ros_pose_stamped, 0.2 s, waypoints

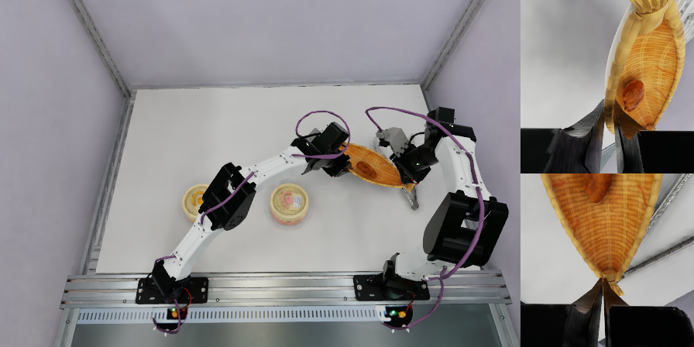R 278 -361 120, 22 23 -95, 72 -69 0, 0. L 349 -220 74, 39 -54 -75, 43 -61 66, 7. Camera -172 36 968, 49 2 -87, -1 -100 -2
right_pose: {position: {x: 0.2779, y: -0.3614, z: 0.1204}, orientation: {x: -0.907, y: -0.389, z: -0.150, w: 0.063}}
right_gripper: {position: 0.0000}
left_pose: {position: {x: 0.3489, y: -0.2205, z: 0.0740}, orientation: {x: 0.891, y: 0.285, z: 0.110, w: 0.336}}
left_gripper: {position: 0.0074}

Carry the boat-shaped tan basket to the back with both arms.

right_pose: {position: {x: 0.2764, y: -0.3614, z: 0.1082}, orientation: {x: -0.911, y: -0.384, z: -0.133, w: 0.065}}
left_pose: {position: {x: 0.3506, y: -0.2221, z: 0.0880}, orientation: {x: 0.887, y: 0.280, z: 0.113, w: 0.350}}
left_gripper: {position: 0.0000}
